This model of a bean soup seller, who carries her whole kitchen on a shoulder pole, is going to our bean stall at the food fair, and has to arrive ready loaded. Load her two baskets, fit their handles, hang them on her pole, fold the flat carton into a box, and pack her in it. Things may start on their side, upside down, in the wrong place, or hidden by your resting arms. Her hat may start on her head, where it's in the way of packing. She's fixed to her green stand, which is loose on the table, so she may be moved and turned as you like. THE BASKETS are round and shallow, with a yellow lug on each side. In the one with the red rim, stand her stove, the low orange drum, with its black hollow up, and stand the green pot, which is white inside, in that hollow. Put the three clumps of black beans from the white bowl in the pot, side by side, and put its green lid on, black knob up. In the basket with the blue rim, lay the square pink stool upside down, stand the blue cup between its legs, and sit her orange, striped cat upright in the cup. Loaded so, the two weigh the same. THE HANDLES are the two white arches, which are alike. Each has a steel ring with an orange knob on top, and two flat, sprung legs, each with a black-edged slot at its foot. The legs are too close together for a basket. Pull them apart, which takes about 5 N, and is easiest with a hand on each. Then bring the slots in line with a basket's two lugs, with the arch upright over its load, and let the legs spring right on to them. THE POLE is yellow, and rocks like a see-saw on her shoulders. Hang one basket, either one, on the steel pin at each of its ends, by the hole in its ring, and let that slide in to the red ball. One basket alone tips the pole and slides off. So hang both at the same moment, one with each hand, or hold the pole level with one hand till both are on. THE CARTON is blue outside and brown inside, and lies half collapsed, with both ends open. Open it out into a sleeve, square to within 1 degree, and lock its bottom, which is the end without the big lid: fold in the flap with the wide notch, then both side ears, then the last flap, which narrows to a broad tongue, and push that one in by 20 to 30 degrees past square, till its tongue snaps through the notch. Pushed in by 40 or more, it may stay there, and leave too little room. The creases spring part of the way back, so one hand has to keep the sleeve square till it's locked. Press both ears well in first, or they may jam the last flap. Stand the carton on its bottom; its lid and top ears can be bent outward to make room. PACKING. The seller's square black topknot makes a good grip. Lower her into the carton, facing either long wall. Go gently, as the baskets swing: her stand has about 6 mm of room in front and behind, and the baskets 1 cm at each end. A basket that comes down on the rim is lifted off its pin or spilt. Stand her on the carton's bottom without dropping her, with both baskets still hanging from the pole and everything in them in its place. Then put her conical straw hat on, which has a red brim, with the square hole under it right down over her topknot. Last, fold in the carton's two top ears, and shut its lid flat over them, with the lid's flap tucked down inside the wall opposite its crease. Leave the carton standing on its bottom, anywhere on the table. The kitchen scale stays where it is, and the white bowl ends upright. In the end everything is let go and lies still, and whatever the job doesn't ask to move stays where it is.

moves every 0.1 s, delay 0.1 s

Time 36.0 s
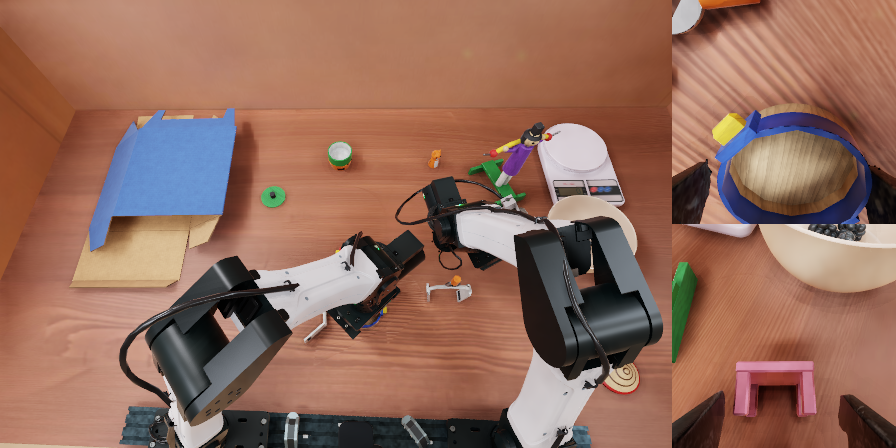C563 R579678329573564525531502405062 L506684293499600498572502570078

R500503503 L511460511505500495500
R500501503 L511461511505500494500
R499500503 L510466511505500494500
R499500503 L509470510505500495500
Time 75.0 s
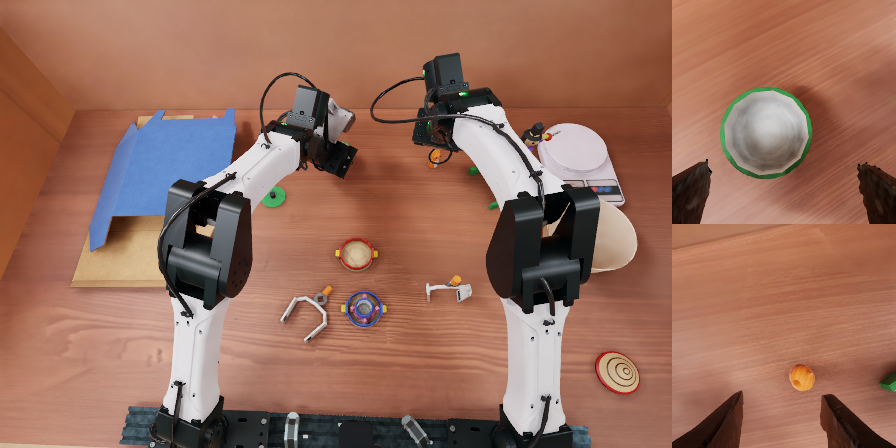C563 R548660383510584553597505475042 L493671380534581548583498445078

R509529492494502498500 L494504511503495500500
R509528491493502498500 L493509507501496501500
R509526492494502498500 L492505506501497502500
R509526492494502498500 L492504504500497502500
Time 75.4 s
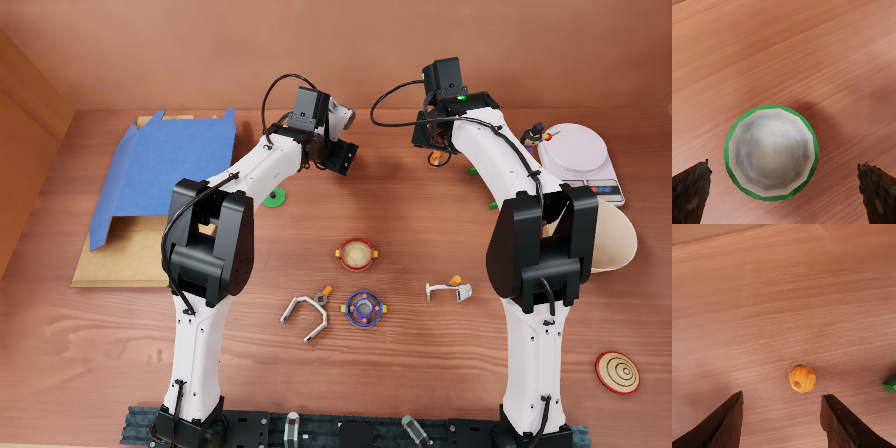C563 R548662383510584553596505474042 L494672382535579551584497446078

R509526492494501498500 L492503504500497502500
R509526492493501498500 L492503504500497502500
R509526491493501498500 L492501504501497502500
R509525492494501498500 L492501504501497502500
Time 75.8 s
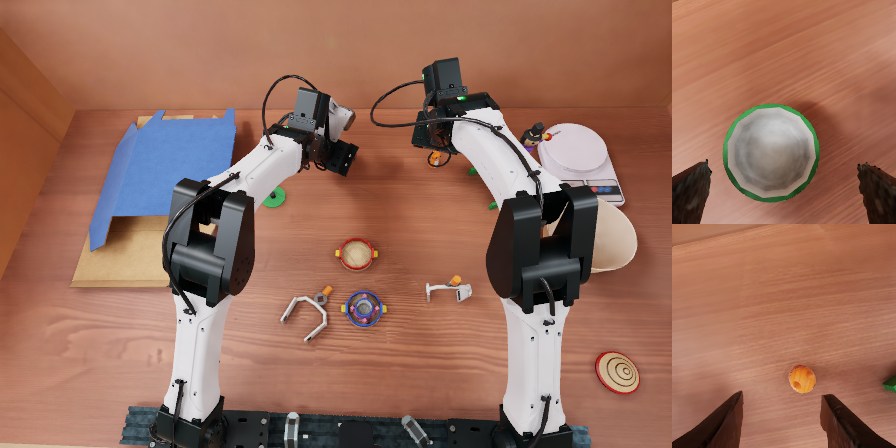C563 R548662383510584553596505474042 L494673382535579551584497446078

R509525492494501498500 L492501504501497502500
R509525491493501498500 L492501504501497502500
R509525492493501498500 L492501504501497502500
R508525492494501498500 L492502503500497502500
R508525492494501498500 L493502502
R509525492494501498500 L496501501
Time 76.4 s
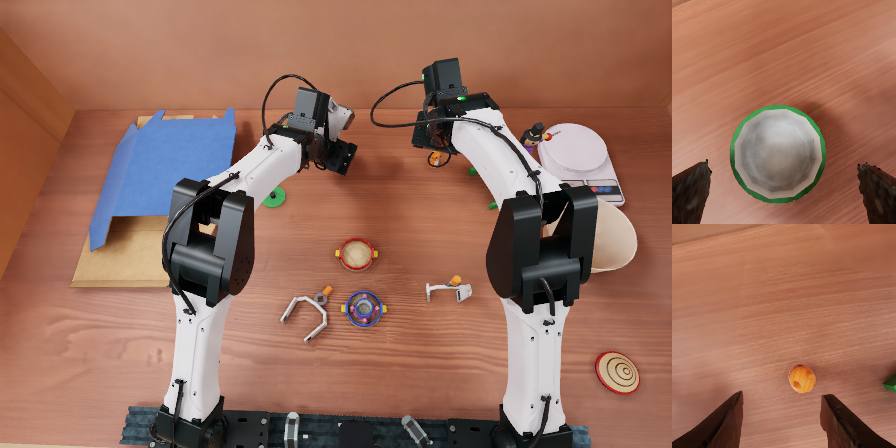C563 R548662383510584553596505474042 L493672383533579552585499448078

R509525492494501498500 L497501501
R509525492494501498500 L498501501
R509524492494501498500 L498501500
R508524492494501498500 L498501500
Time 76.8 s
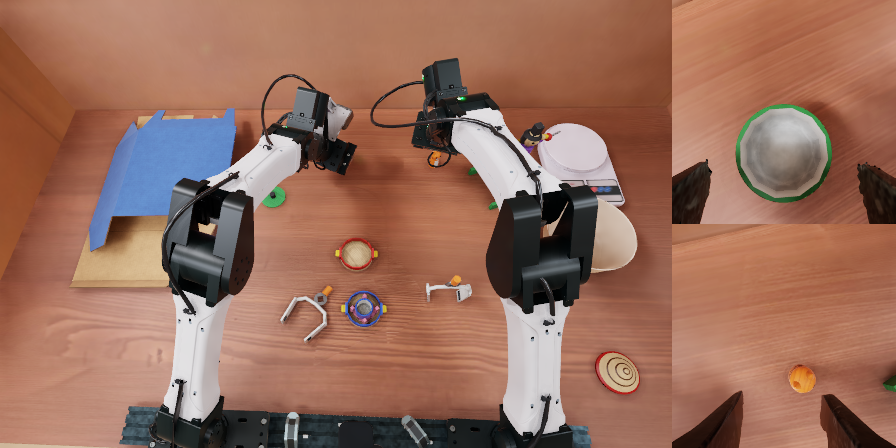C563 R549662383510584553596505474042 L492673383532579552586499448078

R508521493494501498500 L498501500
R508519494495501498500 L498501500
R508518494495501498500
R508518494495501498500
R508518494495501498500
R508518494495501498500
R508517494495501498500
R507518494495501499500
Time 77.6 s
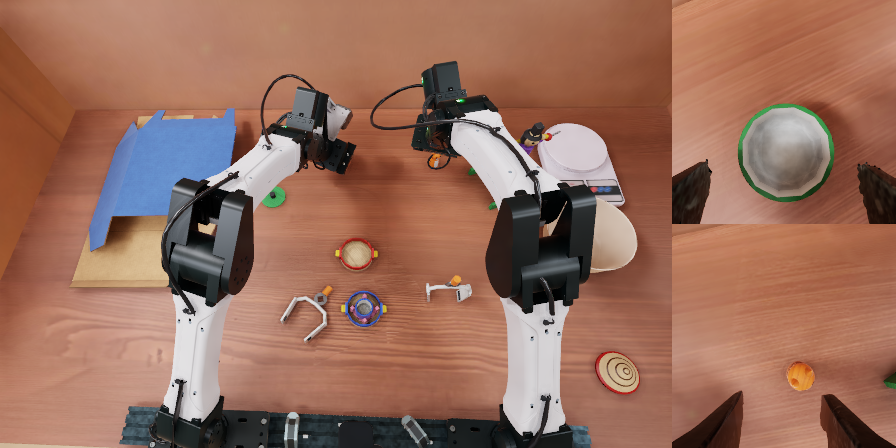C563 R549664383510585552596504474042 L492673383532579552586499449078

R507516494496501499500
R507513495496501499500
R507511496497501499500
R506509497497501499500
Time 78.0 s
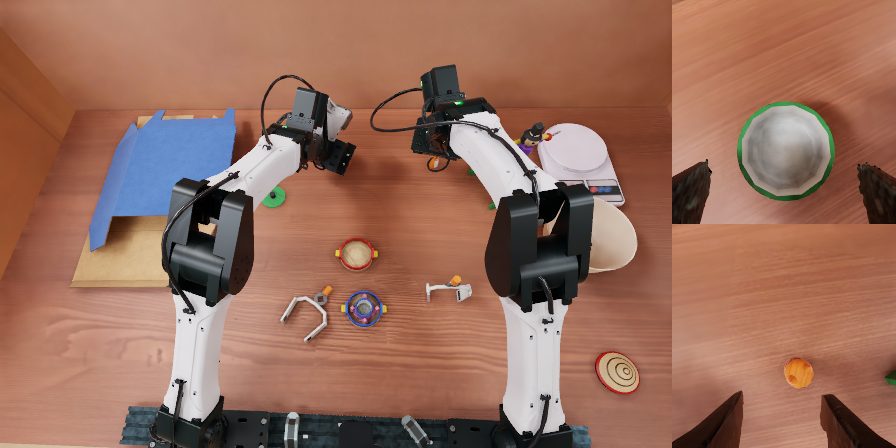C563 R549666382511586550596503474042 L492673383532579552586499449078

R506509497497501499500
R506509497
R506509498
R506508498
R506508498
R506508498
R506507498
R506507498
R510520503
R515533508
R515536509
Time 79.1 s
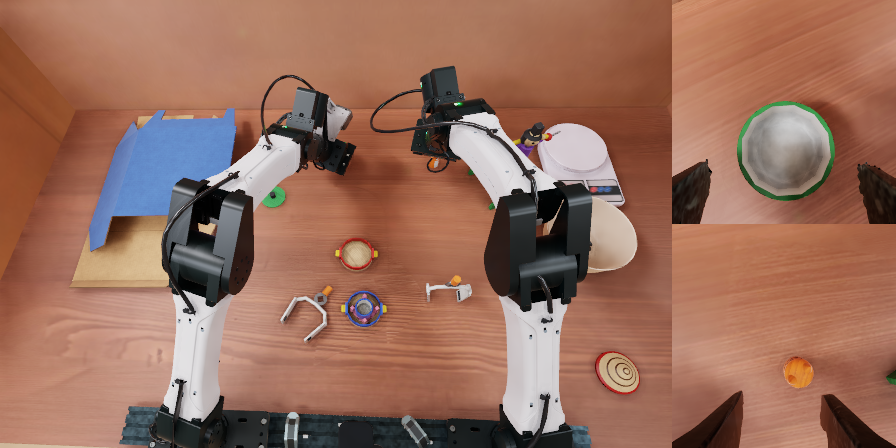C563 R549667382511586550596503474042 L492673383532579552586499449078

R513533506497501499500
R509521504
R505514505
R505510504
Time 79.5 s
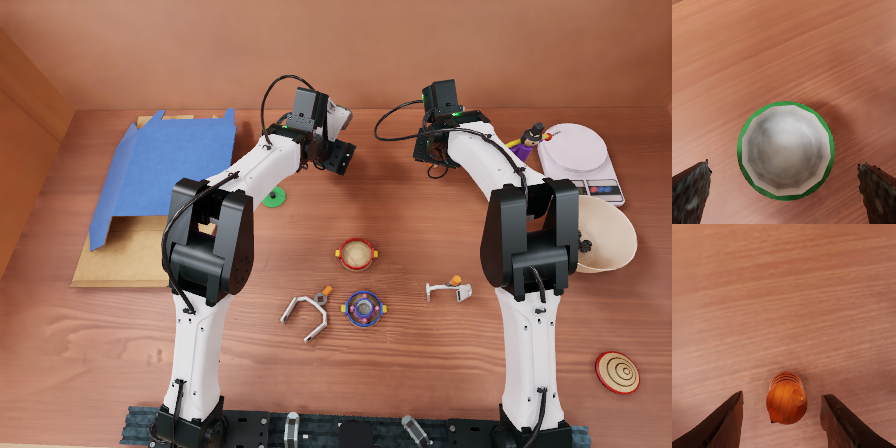C563 R552677384512587548596502472042 L492673383532579552586499449078

R505511503
R506508502
R505505503
R505503503
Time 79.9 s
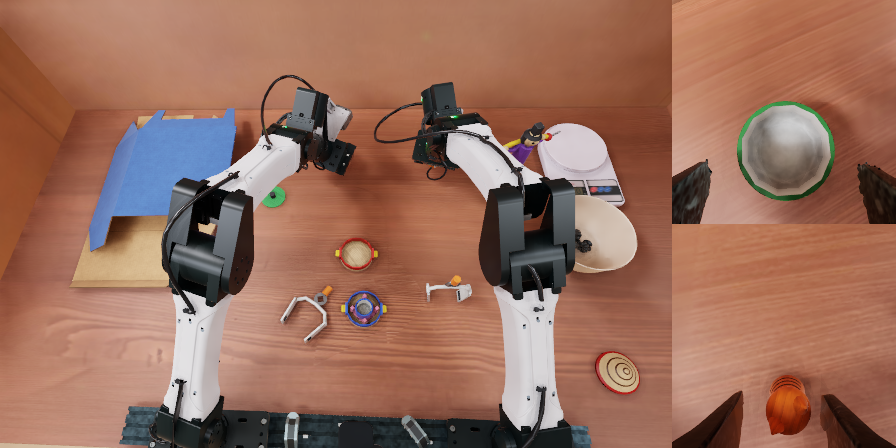C563 R552679385512587548596502472042 L492673383532579552586499449078

R505503503
R505504503
R506503503
R505502503
R503500503
